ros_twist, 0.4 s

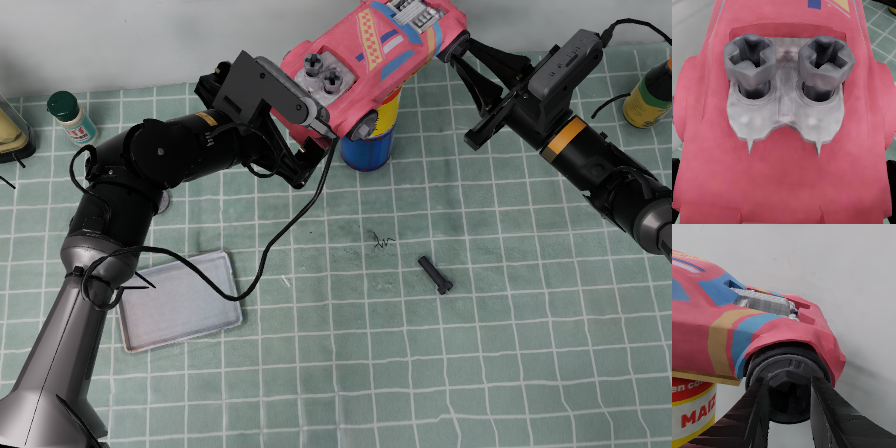R 516 -142 226, 78 62 0, 62 -77 15, 19. L 453 58 247, 48 -59 -64, -77 -63 0, 93. Camera 91 49 953, 32 -3 -95, -10 -100 0

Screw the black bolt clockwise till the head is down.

right_twist: {linear: {x: 0.001, y: 0.000, z: -0.001}, angular: {x: 1.61, y: 1.31, z: 0.00}}
right_gripper: {position: 0.017}
left_twist: {linear: {x: 0.000, y: 0.000, z: 0.000}, angular: {x: 0.00, y: 0.00, z: 0.00}}
left_gripper: {position: 0.083}
